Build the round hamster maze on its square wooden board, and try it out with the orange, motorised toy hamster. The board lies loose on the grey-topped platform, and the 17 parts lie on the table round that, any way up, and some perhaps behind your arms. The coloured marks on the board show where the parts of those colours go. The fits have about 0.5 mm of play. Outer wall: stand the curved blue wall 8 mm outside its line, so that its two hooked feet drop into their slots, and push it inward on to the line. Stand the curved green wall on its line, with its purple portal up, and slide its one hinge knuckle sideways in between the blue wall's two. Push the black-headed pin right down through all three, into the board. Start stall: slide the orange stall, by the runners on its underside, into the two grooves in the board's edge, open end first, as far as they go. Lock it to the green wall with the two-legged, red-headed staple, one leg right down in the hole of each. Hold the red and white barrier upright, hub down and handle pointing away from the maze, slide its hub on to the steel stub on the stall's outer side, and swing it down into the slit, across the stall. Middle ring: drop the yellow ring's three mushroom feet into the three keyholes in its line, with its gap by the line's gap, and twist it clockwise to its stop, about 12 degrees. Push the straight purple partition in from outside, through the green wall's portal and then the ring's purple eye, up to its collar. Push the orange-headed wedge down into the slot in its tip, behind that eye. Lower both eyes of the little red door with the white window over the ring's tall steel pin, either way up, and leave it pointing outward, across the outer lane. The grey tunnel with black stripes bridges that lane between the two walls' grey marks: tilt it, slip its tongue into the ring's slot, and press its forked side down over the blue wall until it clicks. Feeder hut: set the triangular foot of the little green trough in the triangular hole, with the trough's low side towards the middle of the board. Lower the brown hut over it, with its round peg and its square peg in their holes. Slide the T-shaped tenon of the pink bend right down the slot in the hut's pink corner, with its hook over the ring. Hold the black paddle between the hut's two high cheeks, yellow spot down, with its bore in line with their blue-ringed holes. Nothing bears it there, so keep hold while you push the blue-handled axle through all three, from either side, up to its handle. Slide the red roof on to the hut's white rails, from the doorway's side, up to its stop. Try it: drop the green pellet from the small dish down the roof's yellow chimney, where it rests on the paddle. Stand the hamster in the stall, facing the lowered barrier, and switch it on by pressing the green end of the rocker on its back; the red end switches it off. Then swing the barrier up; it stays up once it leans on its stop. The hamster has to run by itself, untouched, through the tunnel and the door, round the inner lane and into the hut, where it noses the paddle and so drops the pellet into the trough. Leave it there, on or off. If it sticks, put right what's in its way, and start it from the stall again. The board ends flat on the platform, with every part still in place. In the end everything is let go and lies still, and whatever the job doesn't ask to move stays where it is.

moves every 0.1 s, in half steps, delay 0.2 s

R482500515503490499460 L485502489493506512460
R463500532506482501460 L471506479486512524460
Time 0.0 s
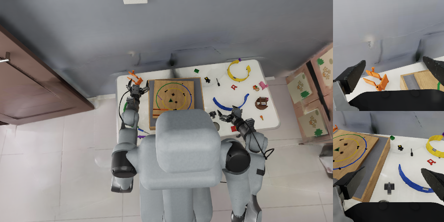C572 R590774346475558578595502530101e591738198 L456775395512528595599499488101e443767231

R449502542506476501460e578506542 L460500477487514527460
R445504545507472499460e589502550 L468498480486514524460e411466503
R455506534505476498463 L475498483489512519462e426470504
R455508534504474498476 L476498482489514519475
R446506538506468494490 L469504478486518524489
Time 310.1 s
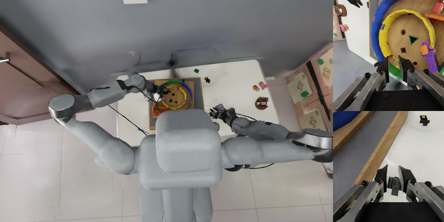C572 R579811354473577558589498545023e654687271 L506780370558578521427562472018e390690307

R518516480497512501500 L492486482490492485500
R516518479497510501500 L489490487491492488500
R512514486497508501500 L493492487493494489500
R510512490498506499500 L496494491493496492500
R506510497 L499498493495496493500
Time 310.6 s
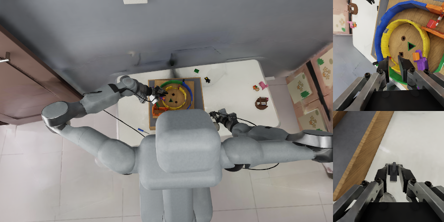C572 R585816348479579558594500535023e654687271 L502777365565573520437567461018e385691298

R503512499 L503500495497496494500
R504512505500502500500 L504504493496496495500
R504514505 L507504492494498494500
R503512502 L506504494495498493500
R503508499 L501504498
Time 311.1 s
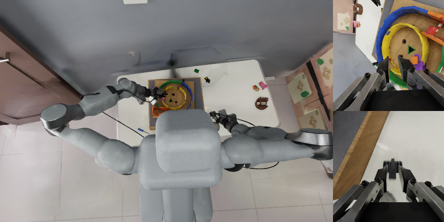C572 R586818348480579558594500533023e653688273 L503777364569570519442569456018e384692296

R503504499
hold
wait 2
R499510506499502502500
R496518511
R495514509502500501500
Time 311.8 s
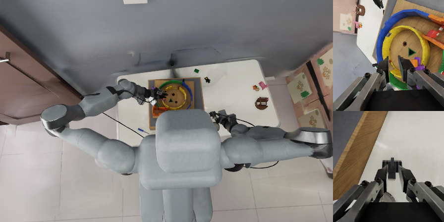C572 R586820348480579558595500532023e653689275 L503777363570568519444570455018e384692296

R498512508
R499514506
R500512509
R500506504
R500506504
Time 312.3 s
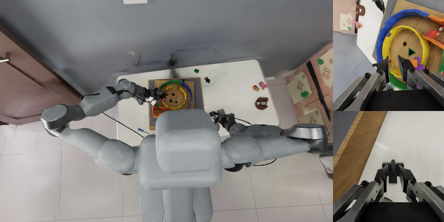C572 R585824350480579558595501532023e652692279 L503777363570568519444570455018e384692296

R498508508
R498510508
R499508506
R500504504500500500477
R501500503500500500477
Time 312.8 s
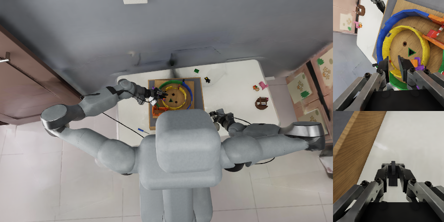C572 R584826352480579558595501532023e652694282 L503777363570568519444570455018e384692296

R501498503500500500487
R499498502500500500494
R499498502500500500494
R499498502500500500494
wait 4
R499478502502498501494
R497456501503496499494
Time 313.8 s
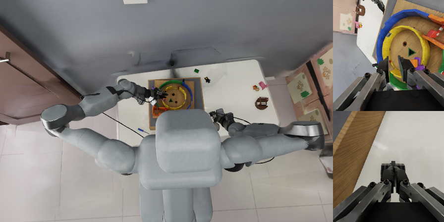C572 R584826352480579558595501532007e652693281 L503777363570568519444570455018e384692296

R486430504506488497494
R474412509509478496494
R471402511510476494494
R470398513508476493494
R462396511505474491494
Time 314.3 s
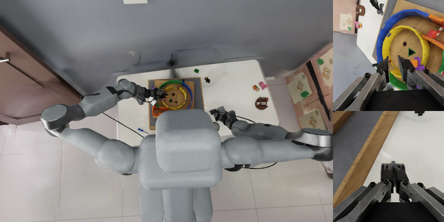C572 R582812352476578558590496542007e654687270 L503777363570568519444570455018e384692296

R462396515505474491494
R451400518502474492494
R448408519499474490494
R437430522498474492494
R434452523498476492494
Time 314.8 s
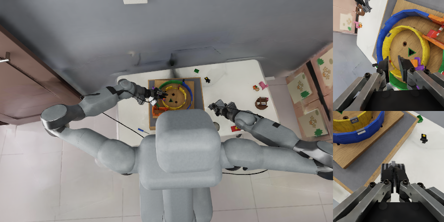C572 R573789353470580552577488562007e653682257 L503777363570568519444570455018e384692296

R441466519497480494494
R439482518494480494494
R432496519491478492494
R441502519492480493494
R443508520492480493494
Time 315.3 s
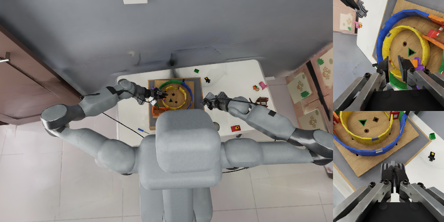C572 R557780357467585541562487577007e653686271 L503777363570568519444570455018e384692296

R442520518486478492494
R464514519492482491494
R476520518491486492494
R472526509490484494494
R476524514491486495494e459462573
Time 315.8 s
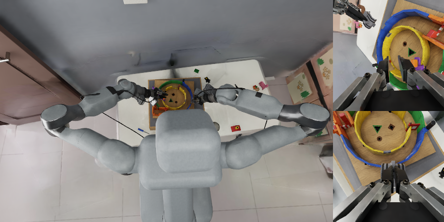C572 R542783360466590527546492588007e647682298 L503777363570568519444570455018e384692296

R481520510491490495494e460458562
R495512509496494495494
R496512507
R496518502498498499494e476472526
R495518502497496498494e471462532
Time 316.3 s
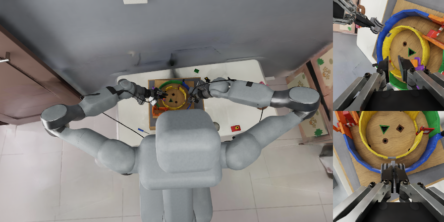C572 R537787361466593517537496593007e639675312 L503777363570568519444570455018e384692296

R503514506
R502512505
R497514501498498499494e473472524
R496516500497496498494e465464529
R504510505
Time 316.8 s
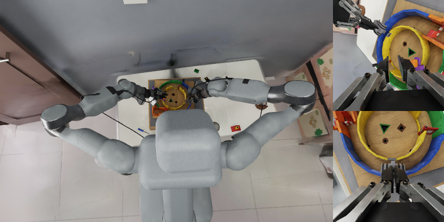C572 R535791361466593515536498593007e634671317 L503777363570568519444570455018e384692296

R504504505
Re494490503
Re495490502
hold
hold
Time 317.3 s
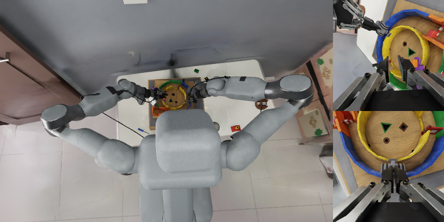C572 R535792362467593514534498594007e630667321 L503777363570568519444570455018e384692296

hold
R499506502502502501494
R498510503
R498510499e484484512
R498504499e479476513
R501500503
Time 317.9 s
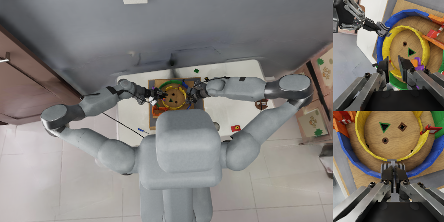C572 R534793362467593514535498594007e629666322 L503777363571568519444570455018e384692296

R499502502
R496502502
R495502504e479480513
R494502503e476476514
hold
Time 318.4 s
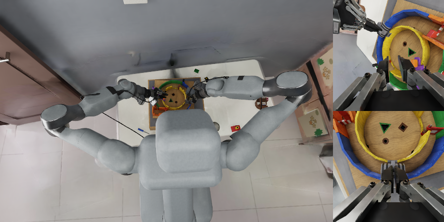C572 R534794362467593514535498594007e626663324 L503777363571568519444570455018e384692296

hold
hold
hold
R502500501502502508494
R503502499506502515494
R505502496505502516494
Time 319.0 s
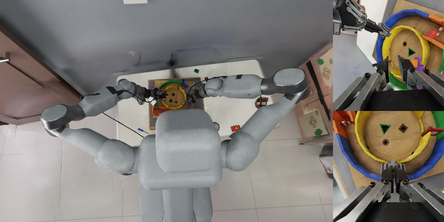C572 R533794363466593515535498594007e624661325 L503777363571568519444570455018e384692296

R506502494506500515494
R505504496504500514494
R503504495504500514494
R502504497505500512494
R504502498503500511494
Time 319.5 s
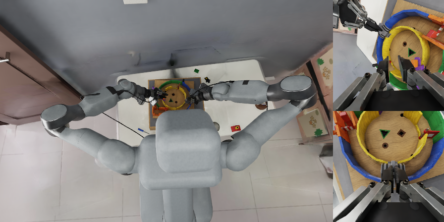C572 R534794363454586520536498593007e631665319 L503777363571568519444570455018e384692296

R502502497503500511494
R504504498502502513494
R502502497501500507494
hold
R501502498503500506494
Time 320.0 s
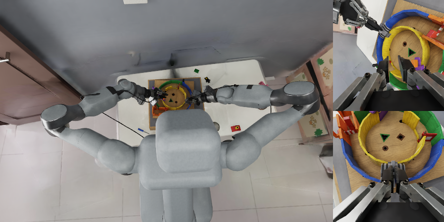C572 R534794363446581523536498593007e636669315 L503777363571568519444570455018e384692296

R501502498506500515494
R505506496505502516494
R505506496504500514494
R504506498504500514494
R504506498505500516494
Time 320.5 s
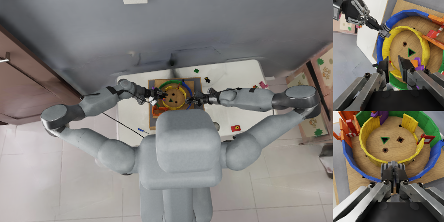C572 R535794362438574526536498593007e639673312 L503777363571568519444570455018e384692296

R504506498505500516494
R504506498504500514494
R505506496502500508494
R500500500500500500494
R500500500500500500494
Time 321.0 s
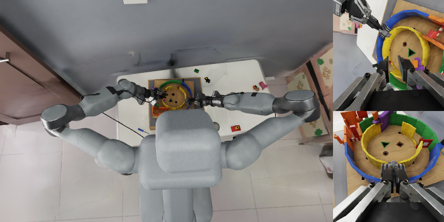C572 R535794362429564529536499593007e641677309 L503777363571568519444570455018e384692296

hold
hold
hold
hold
R501502498500500500517
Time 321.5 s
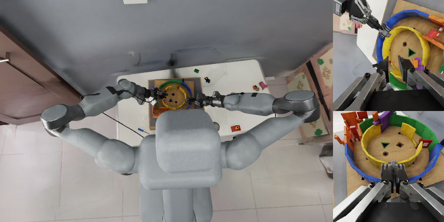C572 R535794362428563529536499593007e641678309 L503777363571568519444570455018e384692296

R501500498500500500517
R500500500500500500514
hold
hold
hold
hold
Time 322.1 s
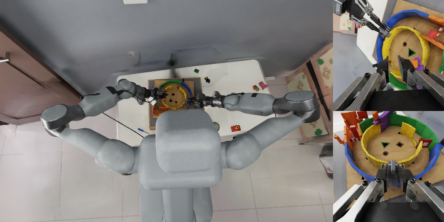C572 R535794362428563529536499593022e642678308 L503777363571568519444570455018e384692296

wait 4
R506494497 L497496498
R515488494 L494494499
R526478490 L492492498
R532472484 L493492496
R532472500497508498500 L490494497500498500500
R528476516495516497500 L488494498
R518482542492524498530 L486498497500496500500
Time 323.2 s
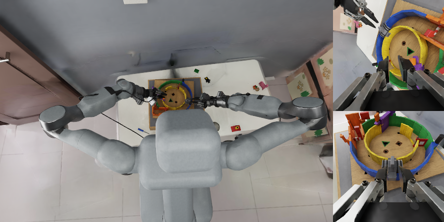C572 R541790361429564529537499593023e645677301 L501777363570568519445570454018e383692294

R514492561489532496530 L486500497500494500500
R504494541495518497520 L493500496
R501496539495516497505 L490504494
R508502555490528494500 L484504496499498502500
R508498567491532495500 L478506494499494502500
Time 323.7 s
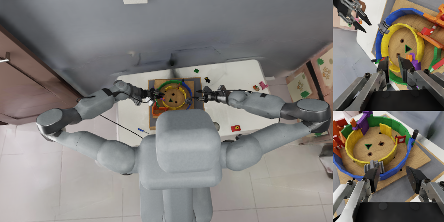C572 R545787372438569538556504583051e646675299 L498776363570568521446570452018e381691290

R508498567490534497500 L476506493500494500500
R510502568489534496500 L477508492500494500500
R509500569490530497500 L477510492499494502500
R505500544495518497500 L486506492
R508500543495520497500 L485504494500496500500
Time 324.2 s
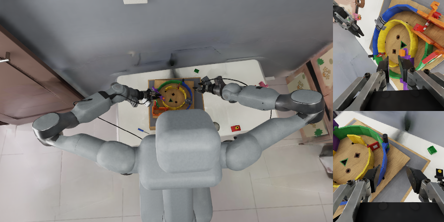C572 R548788389454575547578509562051e641673308 L492777362568569525448569450018e379691285

R511502557490530497500 L480506491500494500500
R509502569492534498500 L475510491500494500500
R508506571493534496500e468512544 L477510492500494500500
R510518568493534496500 L476508489500494500500
R509522569492532498500 L476508489500494500500
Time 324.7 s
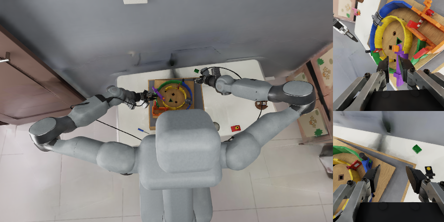C572 R551788405469580552592511538051e634673318 L486778361567569529451569447018e378690280

R509516542495520497500 L486506492
R509518542498522496500 L488506493500496500500
R510534547494532499500 L483506493500494500500
R507544552493534496500 L478510490499494502500
R513548551494534494500 L481508489500494500500
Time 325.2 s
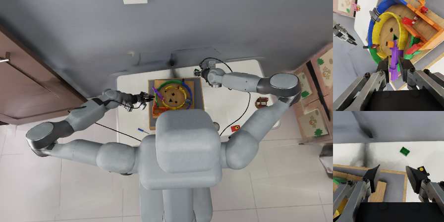C572 R554794418485584553599510512051e625677328 L481780360565568532454570445018e376690274

R509554544494534494500 L484508491500494500500
R511560541494536494500 L484512491500494500500
R509558537494536494500 L494512494
R510554535497536494500 L496514495500496500500
R508532523500522496500e471550511 L499508497
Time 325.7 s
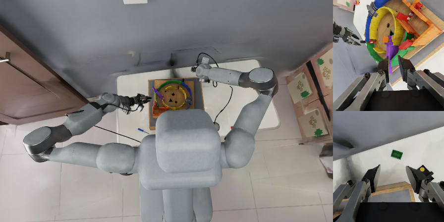C572 R556807430505587549598505480051e610687340 L476781359564568536457570443018e376689269

R508528518498516496500e479550504 L504508498
R512534519497520498500 L507506499
R505532519499520497500 L507506499
R508526514498516496500 L504506500
R507520513499510497500 L503506499
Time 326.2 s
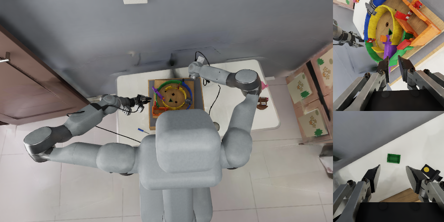C572 R558816436518588545592501460051e599699344 L477783359563568537458570442018e376689270

R509516512499508497500e491538495 L503506499
R508516507499506497500e498538492 L504506500
R503516502 L504504500
R504512505500504500500 L503504499
R503510506500506500500 L502504501
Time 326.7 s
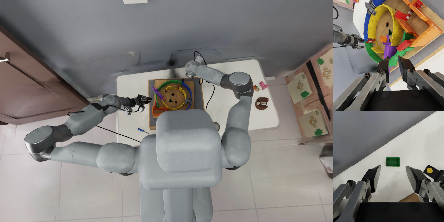C572 R559821438523587542588499453051e594706345 L477784359563568537458570442018e376690271

R502510505 L502504501
R503508502 L503504499
R504504500e502512497 L501504498
Re502510497 L501504498
R504502498
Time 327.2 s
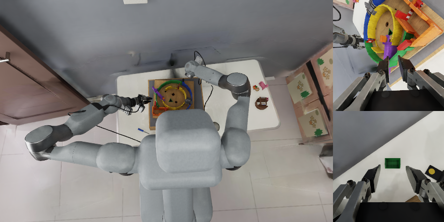C572 R560823439525587542587499451051e592708345 L477784359563568537458570442018e376690271

R505500498
R505500498
hold
hold
hold
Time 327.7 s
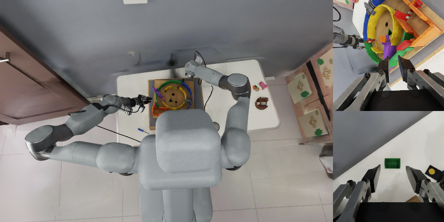C572 R560823439525587542587499451051e593709344 L478784359563568537458570442018e376690271

R502512504505498498500
R505520507508498498500
R504522500
R503516506
R503512511
R504514509
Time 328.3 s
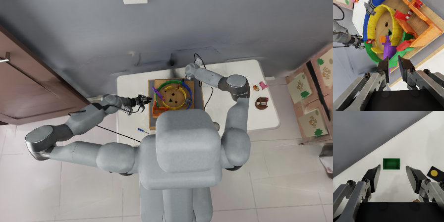C572 R561826440525586545587500452051e592711344 L478785359563568537458570442018e376690271

R502508504
R500508504
R502510505
R503512506
R503510506
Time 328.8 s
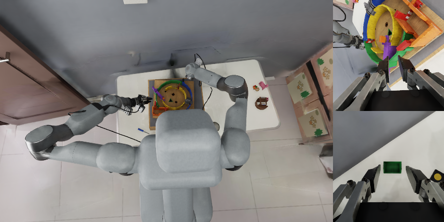C572 R562828442525586545587500451051e590713344 L478785359563568537458570442018e376690271

R500506504502500501460
R499504502502500501460
R500502500500500500460
R500502500500498500466
R498502499500498500466
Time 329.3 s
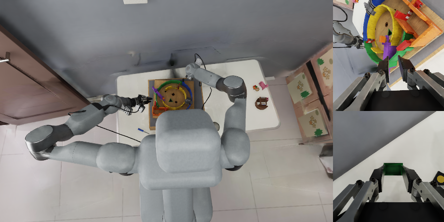C572 R562830443525586545587500451035e590714344 L478785359563568537458570442018e376690271

R500502500500500500466
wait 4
R498480496502492501490
R496456495502486501490
R491440492504474500490
R479434488506464501490
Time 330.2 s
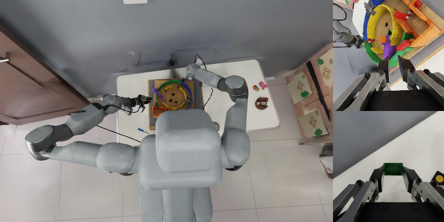C572 R562828442523586546589500455035e593712343 L478785359563568537458570442018e376690271

R477442476504460500490
R477446476504460500490
R474442476505462498490
R478438474504462498490
R474436474504462498490e550460473
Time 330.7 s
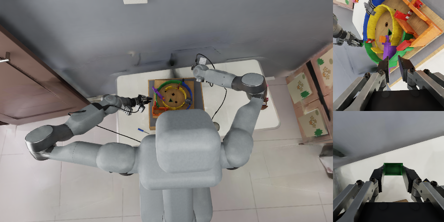C572 R558813438507583555599501485035e608699340 L478785359563568537458570442018e376690271

R479436477505464496490e548464472
R472440473505462496490
R472438473506462494490
R473442466506464494490
R469442462506464494490
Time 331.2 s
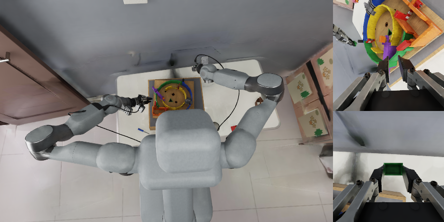C572 R551798432491581558598497520035e619689333 L478785359563568537458570442018e376690271

R466450458504462493490
R466454458503462490490
R465460453503464490490
R459462447502464492490
R476480466500478496490
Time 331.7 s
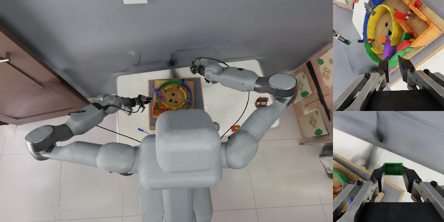C572 R543785421478580556585488551035e625679328 L478785359563568537458570442018e376690271

R477486471503478495490
R471486458502468492490
R458488444500464491490
R458490444500464491490e486462504
R457498441498462492490e482460508
